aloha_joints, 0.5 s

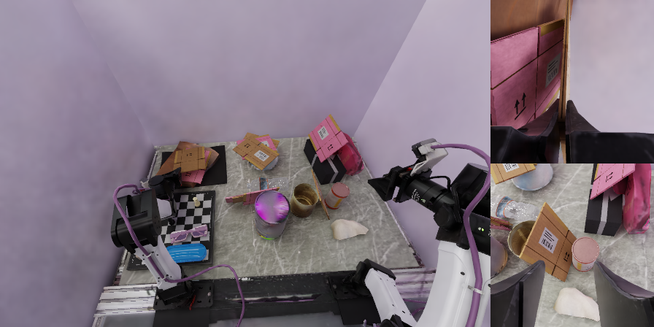R joints -31 46 73 -55 -44 -21, 220 -313 347, 90 26 -34, 28 -96 0, 48. L joints 16 110 42 52 6 -88, 485 380 97, 95 14 -27, 26 4 96, 5. Camera -82 72 826, 63 -1 -78, -5 -100 -3
[0.272, 1.928, 0.732, 0.913, 0.110, -1.536, 0.05, -0.547, 0.801, 1.267, -0.964, -0.769, -0.358, 0.54]

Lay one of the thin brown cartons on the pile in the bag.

[0.272, 1.928, 0.732, 0.913, 0.110, -1.539, 0.45, -0.547, 0.801, 1.267, -0.964, -0.769, -0.358, 0.54]
